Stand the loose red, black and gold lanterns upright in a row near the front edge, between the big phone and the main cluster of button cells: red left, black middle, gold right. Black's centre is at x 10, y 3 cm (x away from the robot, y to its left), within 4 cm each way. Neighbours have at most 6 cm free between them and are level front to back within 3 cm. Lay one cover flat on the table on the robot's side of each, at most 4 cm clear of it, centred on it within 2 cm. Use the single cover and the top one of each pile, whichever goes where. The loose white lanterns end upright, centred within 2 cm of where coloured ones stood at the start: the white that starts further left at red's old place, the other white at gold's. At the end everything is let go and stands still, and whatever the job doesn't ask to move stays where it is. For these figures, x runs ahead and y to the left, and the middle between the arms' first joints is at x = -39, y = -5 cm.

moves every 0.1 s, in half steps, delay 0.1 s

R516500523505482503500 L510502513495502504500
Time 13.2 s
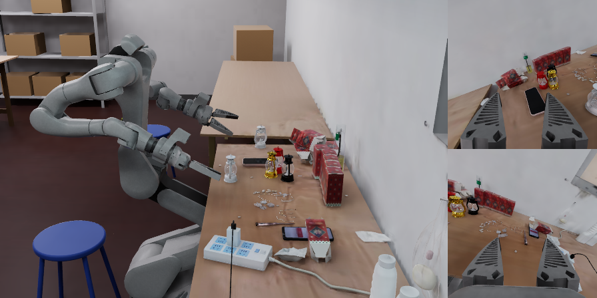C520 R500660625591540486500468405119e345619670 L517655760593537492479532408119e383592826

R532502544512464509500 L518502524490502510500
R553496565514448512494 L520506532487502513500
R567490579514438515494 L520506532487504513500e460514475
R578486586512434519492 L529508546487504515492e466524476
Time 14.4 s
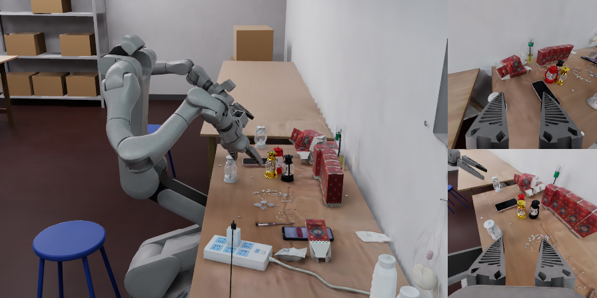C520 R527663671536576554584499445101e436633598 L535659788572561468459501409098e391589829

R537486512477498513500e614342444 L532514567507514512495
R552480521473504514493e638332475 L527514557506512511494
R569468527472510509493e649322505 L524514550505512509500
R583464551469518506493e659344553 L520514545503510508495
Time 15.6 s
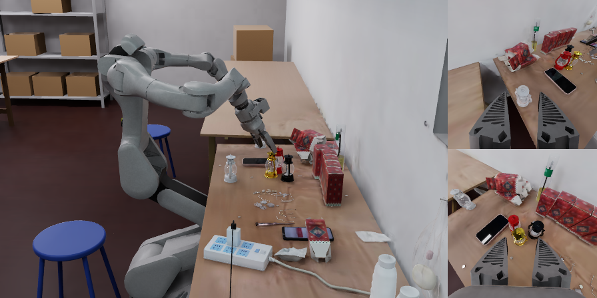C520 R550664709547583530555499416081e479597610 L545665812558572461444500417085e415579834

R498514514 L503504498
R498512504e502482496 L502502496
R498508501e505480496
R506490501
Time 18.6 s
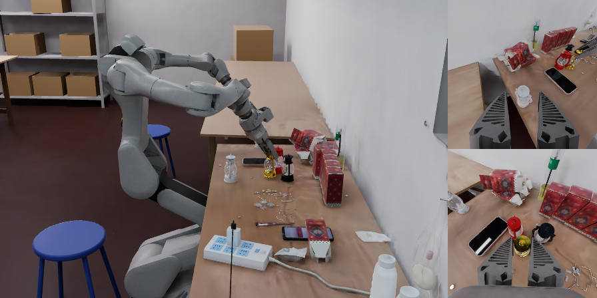C520 R555674715548583530554500416049e480598613 L546666812558572461444500417085e415579834

R462448426502478499500
R449464400502470499500e427468394
R451484389500470497500
R453494395499474498500
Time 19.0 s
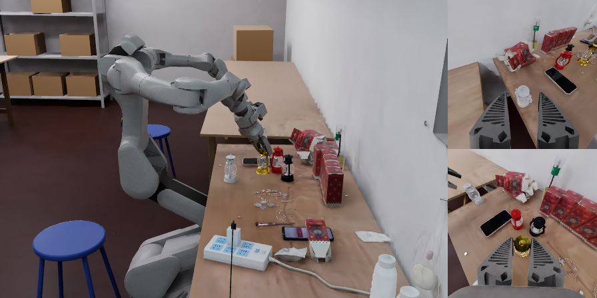C520 R545667701541582540569501427049e471592598 L546666812558572461444500417085e415579834

R461510418499482498500
R476520440500488497500
R484528467500492500500
R488532481
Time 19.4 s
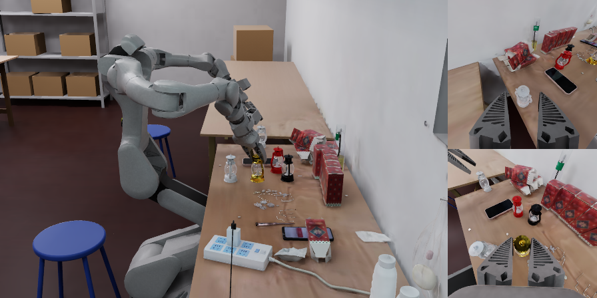C520 R538669687537582544578500437049e458592587 L546666812558572461444500417085e415579834

R496526495
R498522501e492522499
R501516502e493520501
R500514500
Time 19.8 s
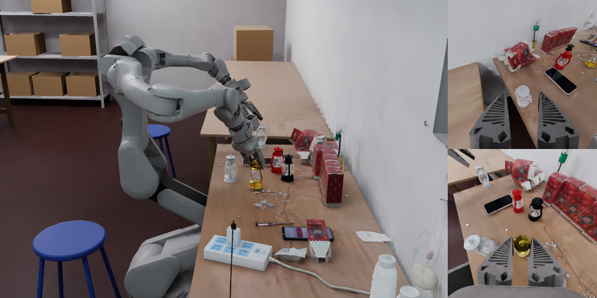C520 R537675685536582545578500438049e456594586 L546666812558572461444500417085e415579834

R502508499
R504502502
R504500502
R504498502
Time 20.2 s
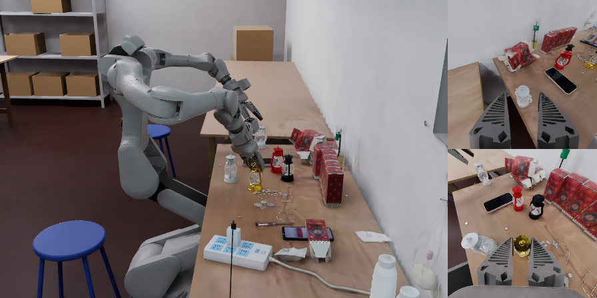C520 R536677685535582545578500438049e455596586 L546666812558572461444500417085e415579834

R504498502
R504498502
R504498502
R504498502
R504498502
R504498502
R504498502502498499519
R504496502502498499519
R503496500502500499513
R502494499
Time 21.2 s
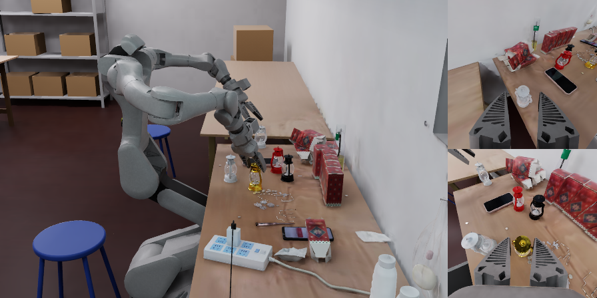C520 R536677685535582545579500438065e455596586 L546666812558572461444500417085e415579834

R497480492
R492468486
R500446484497498500500
R510432484
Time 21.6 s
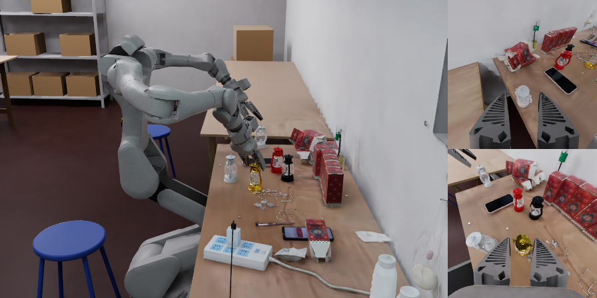C520 R535673684535582545578501438066e455594586 L546666812558572461444500417085e415579834

R558444516494492502506
R594464546491488505506
R614478568490488503507
R612490575492488503500e608488619
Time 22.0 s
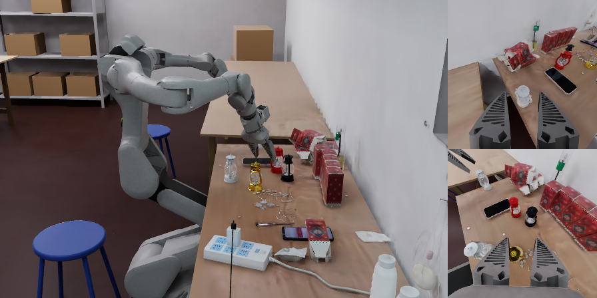C520 R548665688531585543581500442071e467589594 L546666812558572461444500417085e415579834

R588500563494490505500e582488608
R569498555494492505500
R551498539494492502500
R540494532497494500500
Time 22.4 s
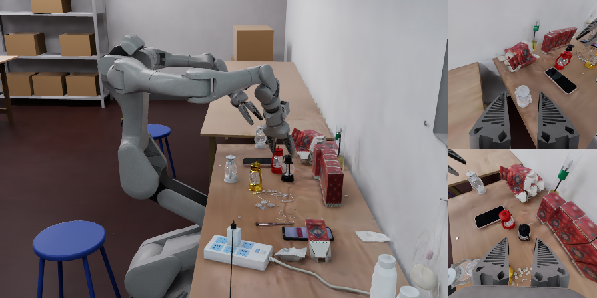C520 R565665698525588541584501446074e483587613 L546666812558572461444500417085e415579834

R522498518
R510502510
R504502502
hold
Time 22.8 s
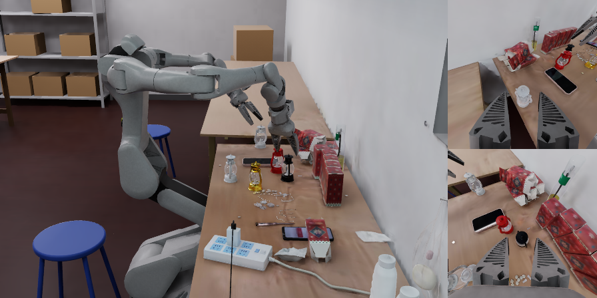C520 R569665702525588541585500448074e486586619 L546666812558572461444500417085e415579834

hold
hold
R502518506
R504536512
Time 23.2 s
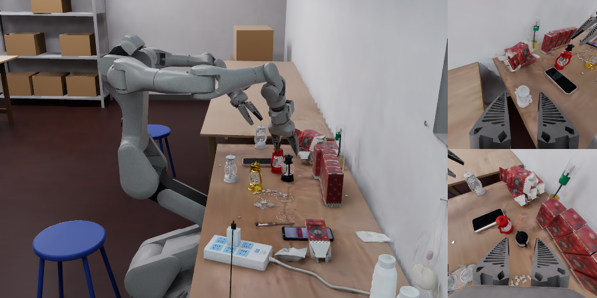C520 R569666702525588541585500448074e486586620 L546666812558572461444500417085e415579834

R504550518
R508552519
R506542518
R505532516
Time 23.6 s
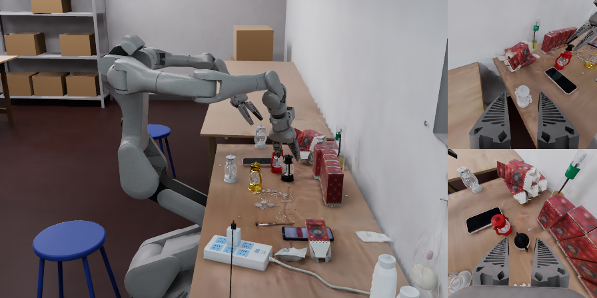C520 R571674705525588541585500448074e487590623 L546666812558572461444500417085e415579834

R503516508498500501495
R500508503498500501495
R497502500500500500490
R498502497500500500490
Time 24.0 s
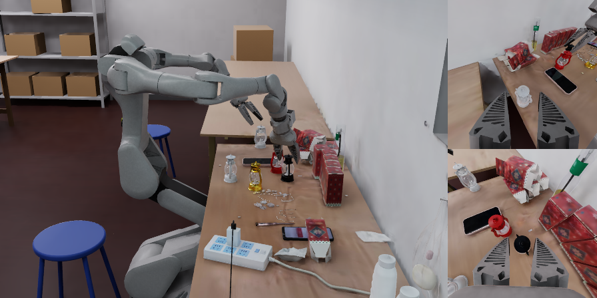C520 R571677707525588541585500448068e487592626 L546666812558572461444500417085e415579834

R499502496500500500490
R499502498500500500490
R499500498500500500490
R500500500500500500490
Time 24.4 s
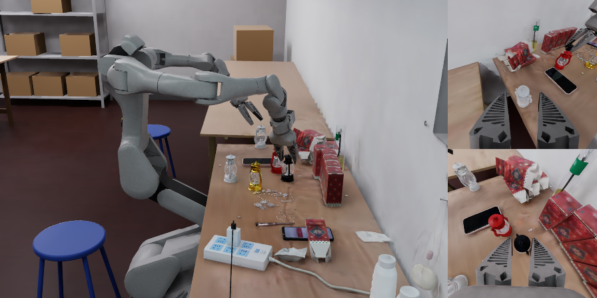C520 R571677707525588540585500448051e487592625 L546666812558572461444500417085e415579834

R502500499500500500490
R500500500500500500490
R500500500500500500490
R500500500500500500495
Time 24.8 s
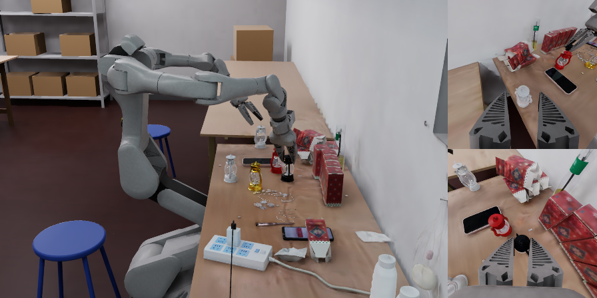C520 R571677707525588540585500448041e487592625 L546666812558572461444500417085e415579834

R500500500500500500495
R498478501500500500495
R497456500500498500505
R470438498500488500500
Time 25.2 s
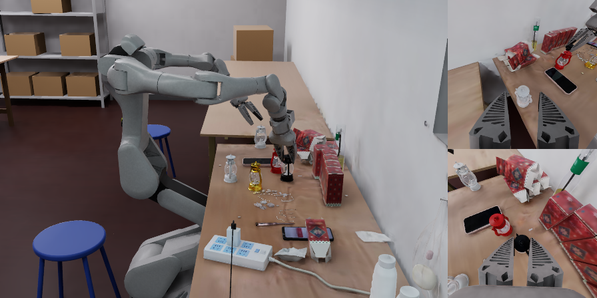C520 R570676707524588540586500449041e487591624 L546666812558572461444500417085e415579834

R445432498500478500500
R412454488499466498500
R387478482499456498500e465490423
R400500486502462499500e465508436
